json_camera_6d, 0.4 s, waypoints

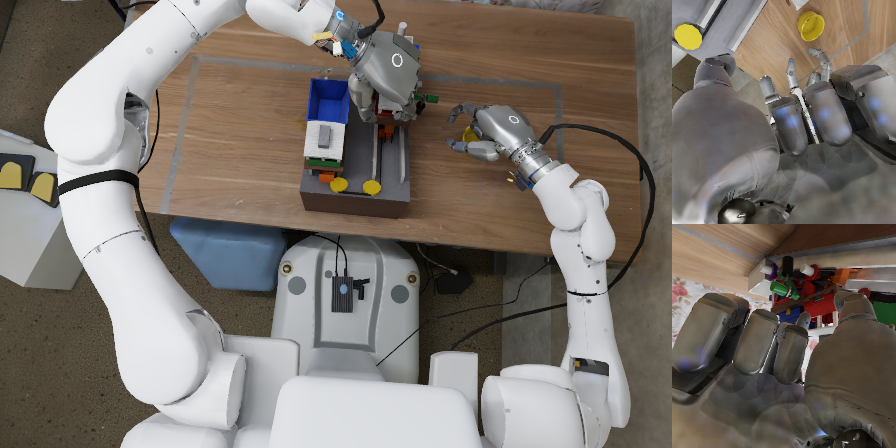R 247 -197 872, -47 -5 88, -11 99 0, 32, tips -63 -140 236, -59 -181 237, -29 -143 139, -8 -144 134, 11 -149 126. L 90 -196 746, 4 13 99, 100 -5 -3, 32, tips -65 146 221, -64 187 222, -33 153 124, -12 156 120, 8 161 112. Camera 1037, 0 -20 -98
{"right": {"position": [0.247, -0.197, 0.872], "rotation": [0.877, 0.098, 0.471, -0.111, 0.994, 0.000], "gripper": 0.032, "thumb": [-0.063, -0.140, 0.236], "index": [-0.059, -0.181, 0.237], "middle": [-0.029, -0.143, 0.139], "ring": [-0.008, -0.144, 0.134], "little": [0.011, -0.149, 0.126]}, "left": {"position": [0.090, -0.196, 0.746], "rotation": [-0.042, -0.990, 0.132, 0.998, -0.047, -0.034], "gripper": 0.032, "thumb": [-0.065, 0.146, 0.221], "index": [-0.064, 0.187, 0.222], "middle": [-0.033, 0.153, 0.124], "ring": [-0.012, 0.156, 0.120], "little": [0.008, 0.161, 0.112]}}

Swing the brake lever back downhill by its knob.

{"right": {"position": [0.238, -0.294, 0.939], "rotation": [0.945, 0.107, 0.309, -0.114, 0.993, 0.005], "gripper": 0.034, "thumb": [-0.062, -0.140, 0.236], "index": [-0.059, -0.181, 0.237], "middle": [-0.029, -0.143, 0.139], "ring": [-0.008, -0.144, 0.134], "little": [0.011, -0.149, 0.126]}, "left": {"position": [0.116, -0.289, 0.805], "rotation": [-0.169, -0.955, -0.243, 0.985, -0.158, -0.062], "gripper": 0.034, "thumb": [-0.065, 0.146, 0.221], "index": [-0.064, 0.187, 0.222], "middle": [-0.033, 0.153, 0.124], "ring": [-0.012, 0.156, 0.120], "little": [0.008, 0.161, 0.112]}}
